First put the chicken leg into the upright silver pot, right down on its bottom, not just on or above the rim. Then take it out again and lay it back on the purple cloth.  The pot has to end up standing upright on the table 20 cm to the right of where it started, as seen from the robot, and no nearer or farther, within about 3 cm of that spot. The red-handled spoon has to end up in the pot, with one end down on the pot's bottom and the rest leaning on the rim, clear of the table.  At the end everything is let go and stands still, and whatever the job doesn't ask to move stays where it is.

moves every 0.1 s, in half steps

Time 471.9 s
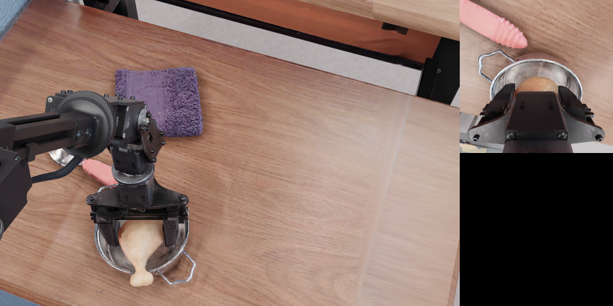C558 R476647317500597477400500500051

R498500502
hold
R498500500500500500514
R498500500500500500506
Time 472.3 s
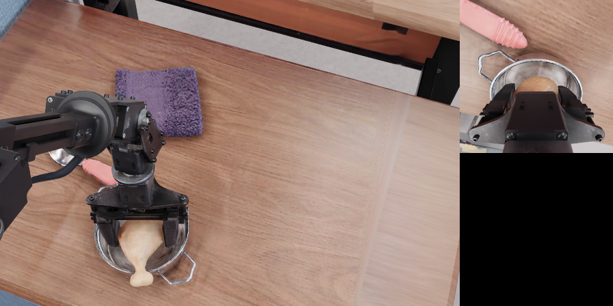C558 R476647317500597477400500500051

R498500500500500500505
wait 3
R504484502
R509468505
R503460506
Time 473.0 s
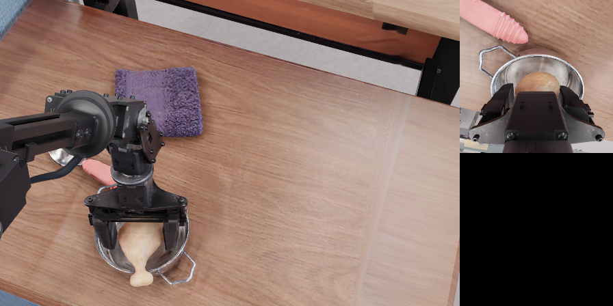C558 R476646316499597474400499501055

R495458508
R497470508
R499482508
R500490504
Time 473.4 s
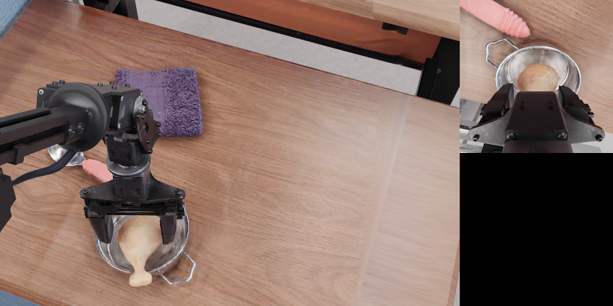C558 R476642316499597474400499501055

R500492504
R500492504
R500492504
R500494504
hold
